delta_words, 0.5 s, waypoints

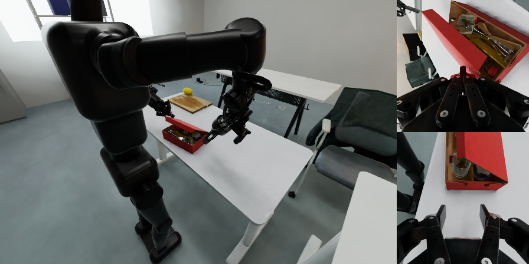R 53 469 607, -35 83 43, 62 -13 77, 55. L -146 459 806, 77 61 -17, -60 79 15, 0. Camera 602, 1 58 82, 100 -1 0

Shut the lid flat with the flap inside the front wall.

R right 37 up 11 tipaway 3 tipright 3 open 15 L left 6 down 12 near 6 tipaway 0
